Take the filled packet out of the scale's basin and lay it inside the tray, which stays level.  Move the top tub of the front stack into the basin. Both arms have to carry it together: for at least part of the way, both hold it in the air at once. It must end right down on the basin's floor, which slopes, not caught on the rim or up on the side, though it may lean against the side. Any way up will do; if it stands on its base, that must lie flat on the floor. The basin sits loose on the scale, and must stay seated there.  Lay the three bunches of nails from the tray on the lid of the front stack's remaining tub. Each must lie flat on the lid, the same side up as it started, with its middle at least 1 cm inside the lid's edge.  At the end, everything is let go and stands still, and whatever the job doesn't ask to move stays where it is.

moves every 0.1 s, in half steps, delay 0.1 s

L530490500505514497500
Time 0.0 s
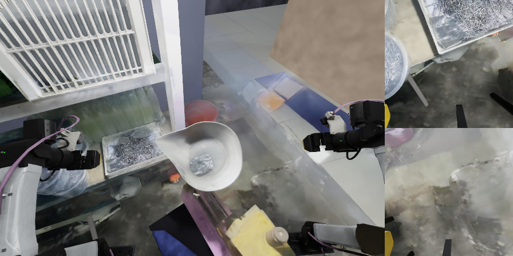C550 R622637343496588548600502505094 L400639326497590543600500507094

L557478502510528493500
L556478500510526493500
L567468499513532491500
L575460497515536490500
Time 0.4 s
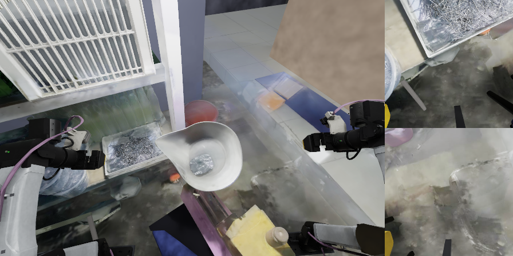C550 R622637343496588548600502505094 L406638327503590544600498497094

L563462496513530491500
L570458495517534489500
L577456492517536489500
L565460491515532490500
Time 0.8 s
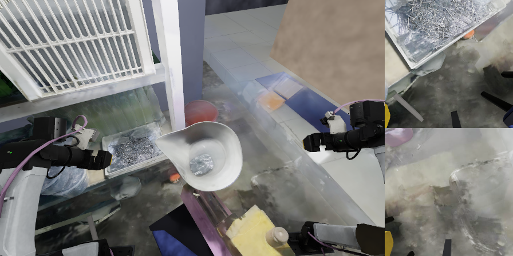C550 R622637343496588548600502505094 L416635328515587547598494480094

L571454493517534489500
L576454494519536488500
L564460494515530490500
L571456494517534489500
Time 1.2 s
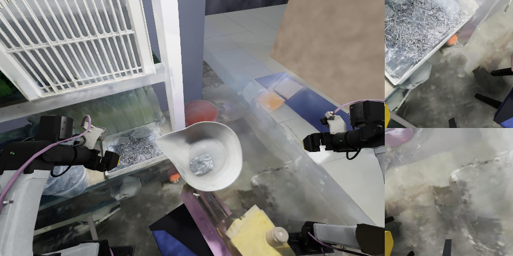C550 R622637343496588548600502505094 L426631328526584548593492465094

L575452497519538488500
L563458499517532489500
L571458502517534489500
L577460505516538487500
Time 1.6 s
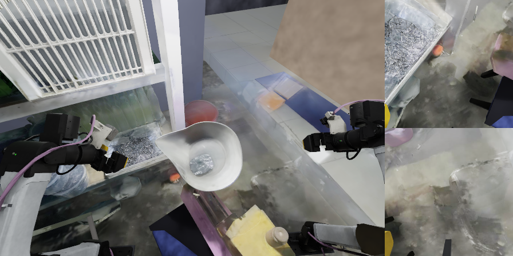C550 R622637343496588548600502505094 L435627327537580548586490450094

L565466507515532490500
L570464509516534487500
L576462508518538486500
L566464506516532487500
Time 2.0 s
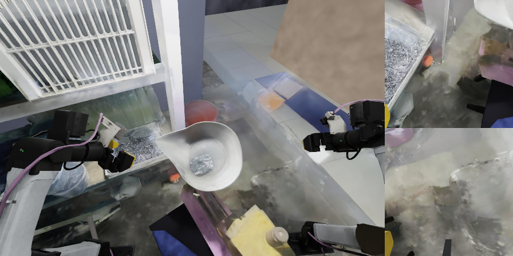C550 R622637343496588548600502505094 L445624328547576545577490437094

L573462510518536486500
L576460512518538486500
L566462511516532487500
L574462511518536486500
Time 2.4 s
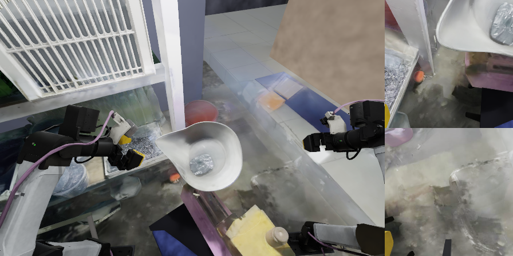C550 R622637343496588548600502505094 L455621329558571540565490424094

L577462509518538486500
L566462506516534487500
L567464508516534487500
L562468506516532487500
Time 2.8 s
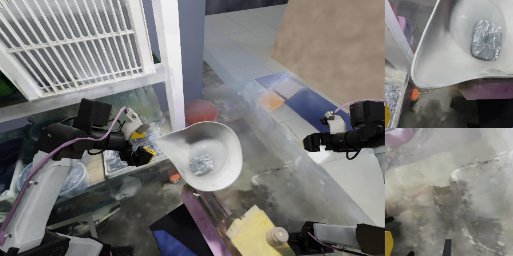C550 R622637343496588548600502505094 L465618331566566534552492415094

L565466504516534487500
L548470502512526489500
L541472501511522490500
L536474499511520490500
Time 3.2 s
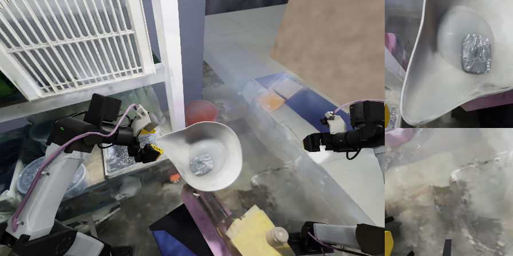C550 R622637343496588548600502505094 L473616333573563528540495409094

L538474498511522490500
L535476498509520491500
L530478498507518492500
L529480496507516492500
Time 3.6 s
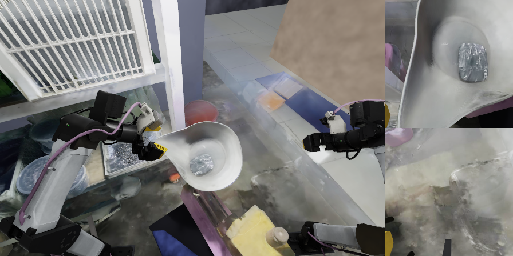C550 R622637343496588548600502505094 L477615334576560525534497406094

L529480494505516493500
L529482494504516491500
L522482495505514493500
L514488493502510495500
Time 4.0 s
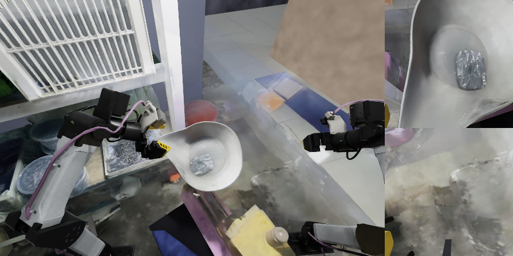C550 R622637343496588548600502505094 L480613334578558523529498404094

L512486494502508495500
L509486491502508495500
L509490491502508495500
L509490491500506496500
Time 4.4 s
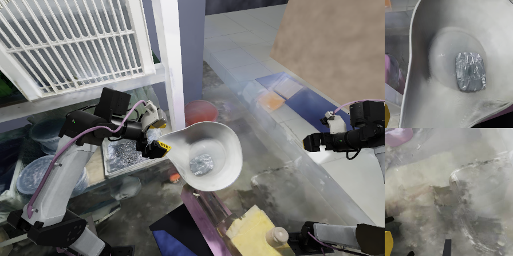C550 R622637343496588548600502505094 L481613335579558522528499404094

L509492491500506496500
L509492491500506496500
L509492491500506496500
L509492491500506496500
L507492492500506496500
L508492494500504496500
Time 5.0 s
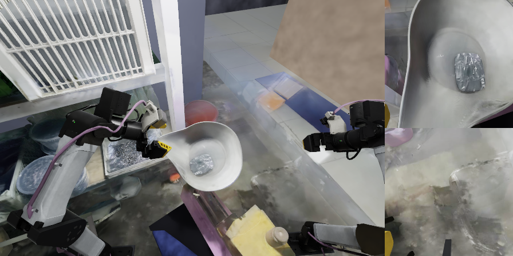C550 R622637343496588548600502505094 L481613334579557521527499404094

L504494495
L504494498
L504494498
L504494498
L502494499
L502494499
L502494499
L502494499
L502494499
L502494499
L502494499
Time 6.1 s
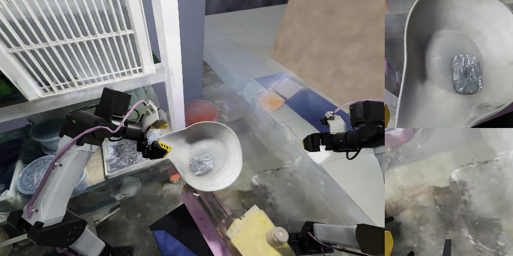C550 R622637343496588548600502505094 L481612334580557520526498403094

L502496499
L500496500
L500496500
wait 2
L521518496504498507500
L540540490506494515500
L553560488505490522500
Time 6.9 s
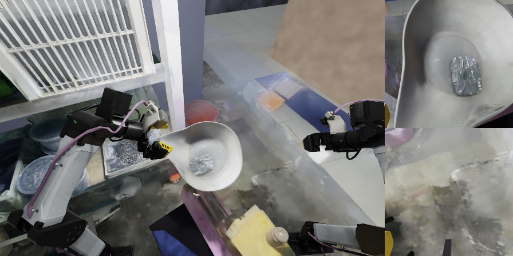C550 R622637343496588548600502505094 L484613333580557519524499403094

L548564493507482526500
L541556501513476525500
L539552505515474524500
L538552507515474524500
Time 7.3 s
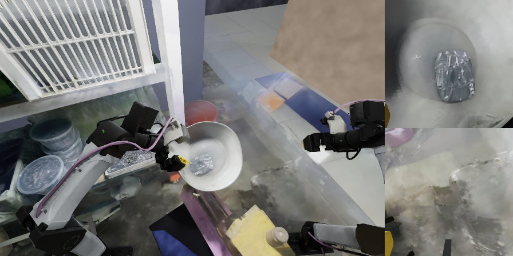C550 R622637343496588548600502505094 L496627327571568520524503403094

L537552510515474524500
L536556513513474525500
L538570521509474529500
L538586530505474531500
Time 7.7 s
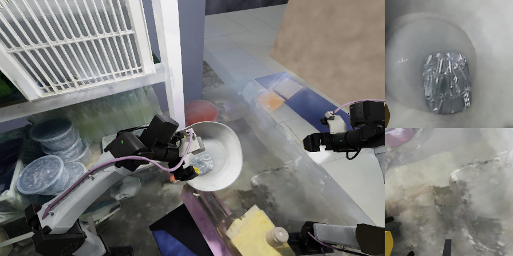C550 R622637343496588548600502505094 L503632325563573527528510405094

L525576534503478528500
L516564539502480526500
L509546543502482521500
L504530534502486517500
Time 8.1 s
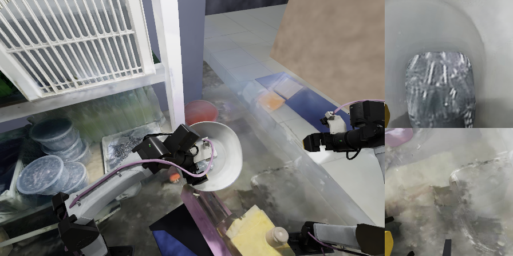C550 R622637343496588548600502505094 L510645328551581529532513406094

L499536528500488518500
L491538523500490518500
L491532523502490517500
L489532522504490516500
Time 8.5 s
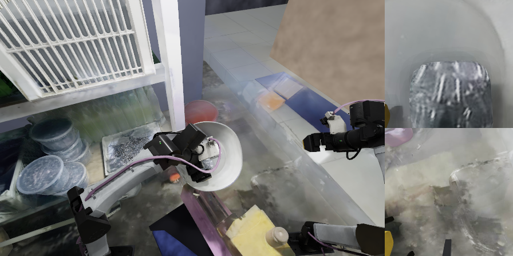C550 R622637343496588548600502505094 L512650331545584530534515407094

L489526522506492515500
L489522522506492512500
L490518519508492511500
L489520522510492511500
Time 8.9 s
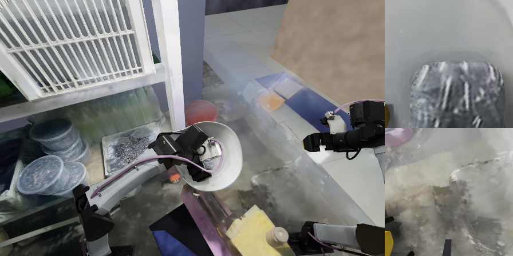C550 R622637343496588548600502505094 L511653333541585532535517408094

L491524525511492512500
L491528523511494512500
L491530521509494513500
L490530519506494512500
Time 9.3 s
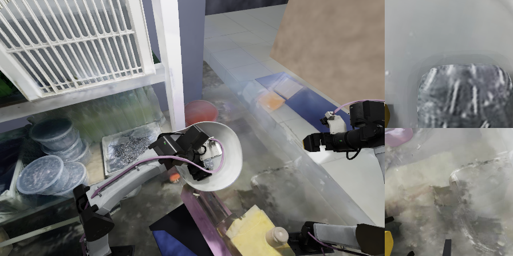C550 R622637343496588548600502505094 L512652335540584535536521409094

L487530518505494513483
L486530516504494512483
L485530515504494512491
L486530512502494512500
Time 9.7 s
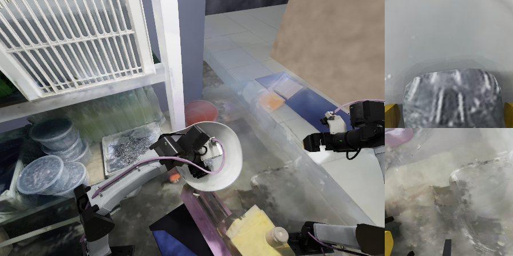C550 R622637343496588548600502505094 L512653335540584537536523410078

L486530512501494511500
L485530510501494511500
L486530512501494511460
L485530510501496511460
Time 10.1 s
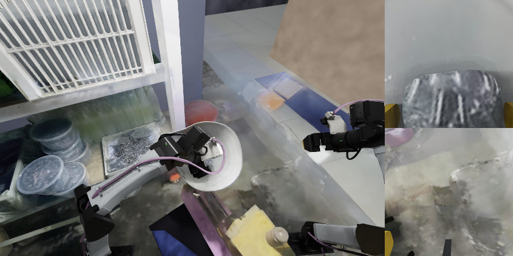C550 R622637343496588548600502505094 L512653336540583538537524410073

L484530508499496512460
L486530507499496512460
L485530506499496512460
L485530506499496512490
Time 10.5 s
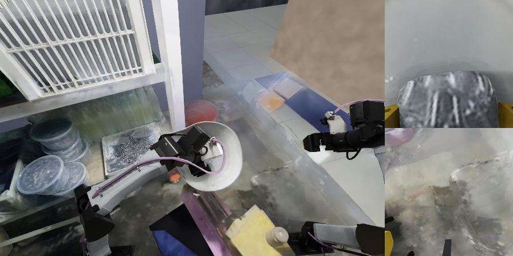C550 R622637343496588548600502505094 L512653336540583539537524410068

L486530507499496512490
L486530507499496512490
L484530508499496512490
L484530508499496512490
L486530507499496512490
L485530506499496512490
L486530507499496512490
L486530507499494512490
L486530507499494512490
L484530508499496512490
L482530509499494512490
L484530508499494512490
L486530507499496512490
L484530508499496512490
L484530508499496512490
L486530507499496512490
L486530507499496512490
L486530507499496512490
L486530507499494512490
L486530507499494512490
L486528507498496510490
L485528506498496510490
L487528505498496510490
L480486492499494507490
L474444480501492506490
L449404468503484501490
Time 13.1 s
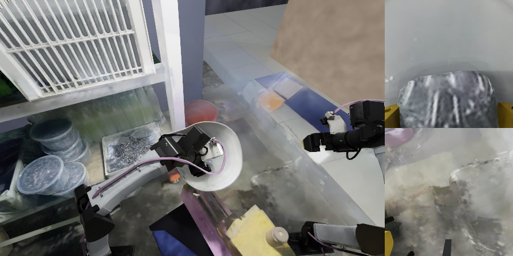C550 R622637343496588548600502505094 L511652335538584538537524410068

L432376461504476495490
L404376455503468492490
L383370453502460487490
L403398465505466488490
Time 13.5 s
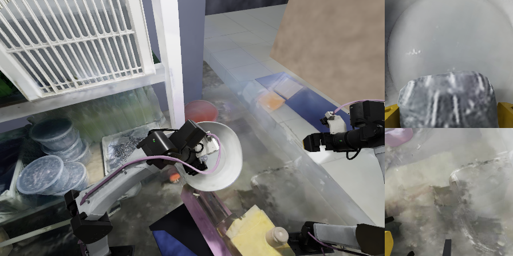C550 R622637343496588548600502505094 L505638331537583542544524414068

L405422477503466489490
L406448488501466493490
L401462495500464496490
L392470500500462496490
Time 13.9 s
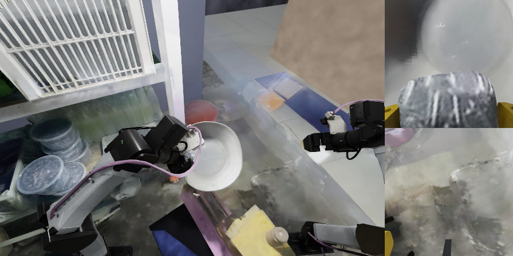C550 R622637343496588548600502505094 L492627327535581547558521421068

L386474501499462494490
L385476504501462493490
L387484509501464493490
L394492512501464493490
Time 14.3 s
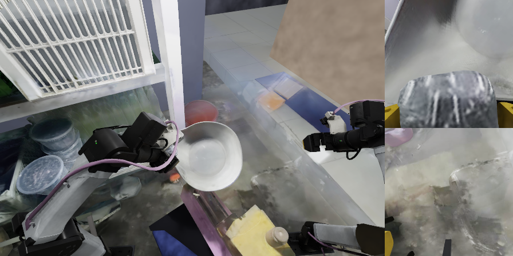C550 R622637343496588548600502505094 L476625328529581551571517432068

L400498516499466494490
L411508524500466491490
L421516530499466489490
L434516530500470491490
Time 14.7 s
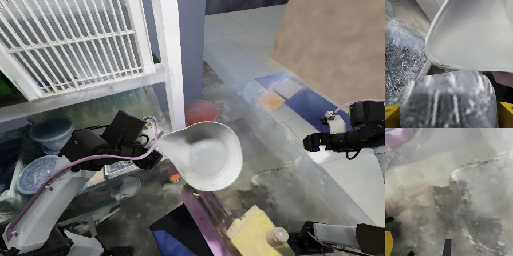C550 R622637343496588548600502505094 L462628331521583552581515444068

L448520538502470490490
L457528547502470490490
L460534548502468490490
L465538554502468490490
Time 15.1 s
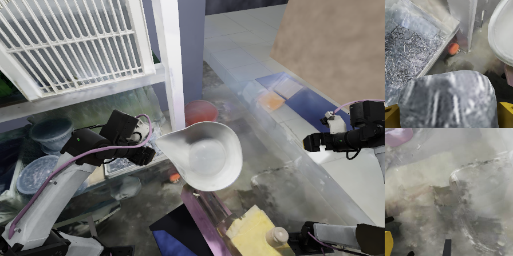C550 R622637343496588548600502505094 L454635337515585551589511456068

L472544559500468491490
L475554565498468492490
L482542552499474494490
L481544550499474494490
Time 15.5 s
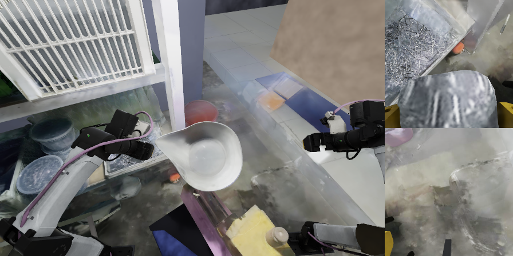C550 R622637343496588548600502505094 L449645346509587549595507470068

L479542554499472494490
L473552561499468494490
L478544550498472496490
L480548549498472496490
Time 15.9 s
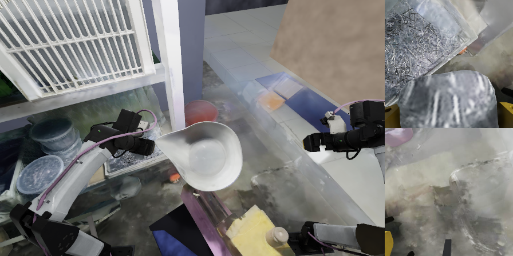C550 R622637343496588548600502505094 L447652352506588547598504480068

L480546553498470496490
L476556562496466497490
L477544550497472499490
L482538552500470500490
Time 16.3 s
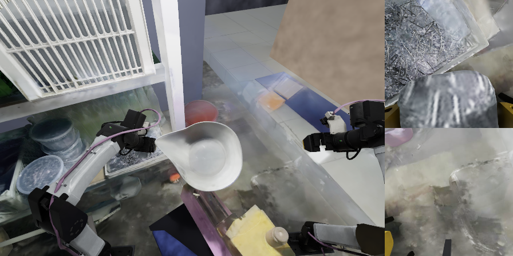C550 R622637343496588548600502505094 L446662359503590543600501491068

L483530558504468498490
L484536569504464498490
L482528557502470499490
L481532555500470500490
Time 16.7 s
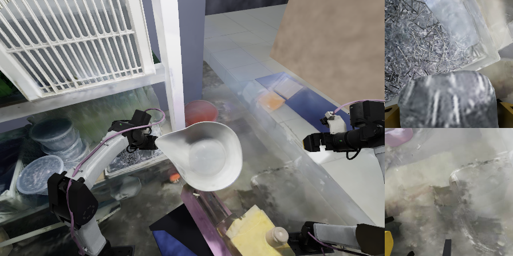C550 R622637343496588548600502505094 L445673368499592538600500504068

L485530558502468499490
L486538568500464500490
L484532551501470502490
L482540548496470502490
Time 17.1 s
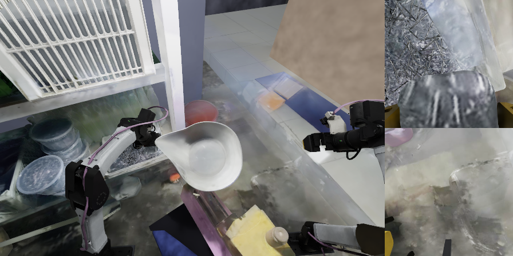C550 R622637343496588548600502505094 L446679375497593536599498514068

L480542544496470502490
L482540552499470503490
L478554545496472505490
L478560541493472504490
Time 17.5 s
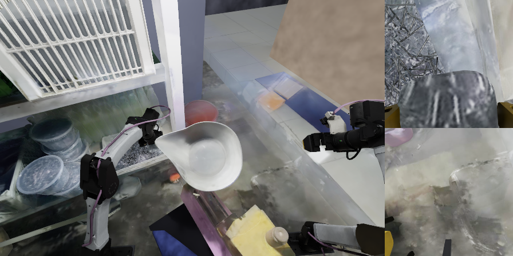C550 R622637343496588548600502505094 L447688383495594534597496525068

L478552532496476505490
L477544521498480505490
L477528508499486507490
L479514511503490505490
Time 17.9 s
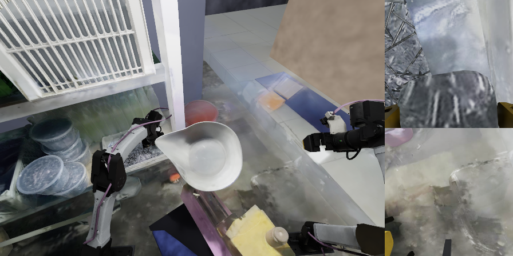C550 R622637343496588548600502505094 L446698387493595530594497533068

L479510507503492505490
L479510502499492507490
L478512498497492508514
L478510498497494508512
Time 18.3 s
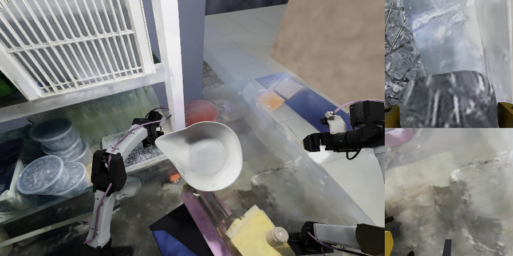C550 R622637343496588548600502505094 L446698389493595531594495534068

L478510498497494508510
L478508498497494508500
L478510498497494508500
L478510498497494508500
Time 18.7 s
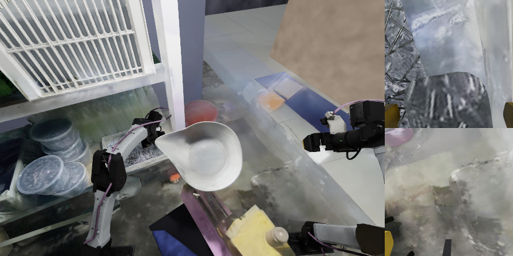C550 R622637343496588548600502505094 L446698389493595532594495534079

L470466486500492509500
L462422475504490512500
L443386455507486514500
L429352442515482517500
L436374455516484514500
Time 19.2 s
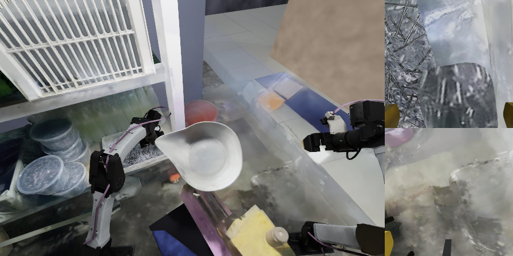C550 R622637343496588548600502505094 L444692386491594532594497535079

L428384449517482516500
L422402441516480519500
L411404425516476521500
L405382426522476520500
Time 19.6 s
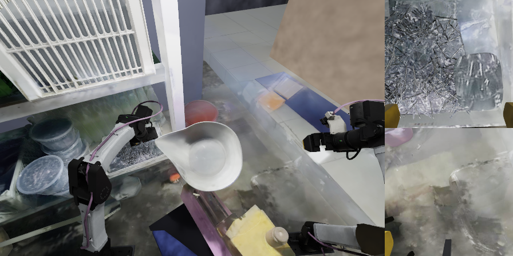C550 R622637343496588548600502505094 L436676378485591539592498540079

L427398450520480517500
L449434470514484513500
L468478483504490512500
L476500488497492511500
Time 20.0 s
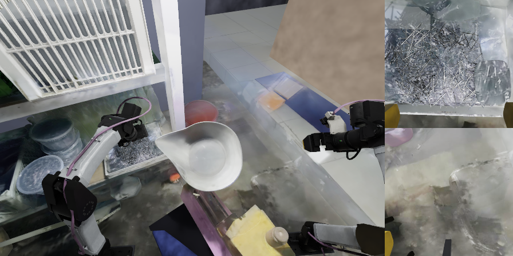C550 R622637343496588548600502505094 L429662372479586547589497546079

L477500487497492508500
L478498489497492508500
L478498489497492508500
L478498489497492508500
L478498489497492508500
L478498489497492508500
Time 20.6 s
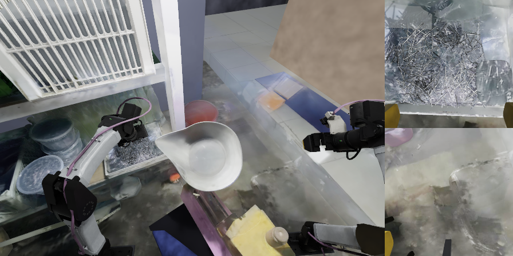C550 R622637343496588548600502505094 L428662372478586547589498546079

L482498491499494507500
L486496494500496504500
L491498496
L495498494
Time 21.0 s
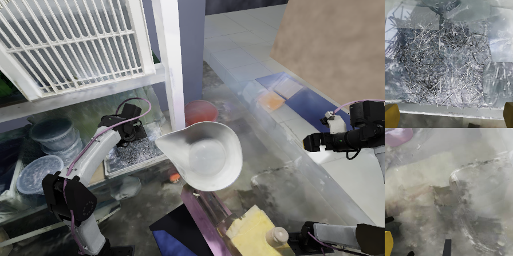C550 R622637343496588548600502505094 L427662371475585545588500548079

L495498496
L496496497
L496494497
L496494497
L496494497
L496494497
L496494497
L496494497
L498494496
L498494496
L498494496
L482482473508494498515
